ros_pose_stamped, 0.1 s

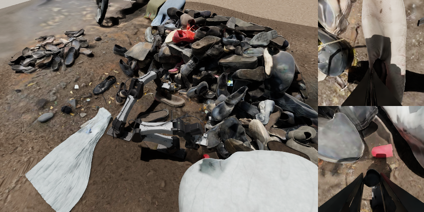R 30 -361 121, 7 -55 -83, -100 -2 -7, 37. L 493 -7 47, 4 -43 -90, -99 9 -8, 3. Camera -414 -250 1008, 60 20 -78, 31 -95 0
right_pose: {position: {x: 0.0297, y: -0.3608, z: 0.1206}, orientation: {x: 0.674, y: -0.678, z: 0.232, w: 0.178}}
right_gripper: {position: 0.0373}
left_pose: {position: {x: 0.4934, y: -0.0070, z: 0.0466}, orientation: {x: 0.649, y: -0.728, z: 0.177, w: 0.134}}
left_gripper: {position: 0.0034}

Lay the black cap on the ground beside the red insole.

right_pose: {position: {x: 0.0187, y: -0.3846, z: 0.0876}, orientation: {x: 0.671, y: -0.674, z: 0.248, w: 0.185}}
right_gripper: {position: 0.0000}
left_pose: {position: {x: 0.4977, y: -0.0147, z: 0.0592}, orientation: {x: 0.650, y: -0.722, z: 0.200, w: 0.128}}
left_gripper: {position: 0.0000}
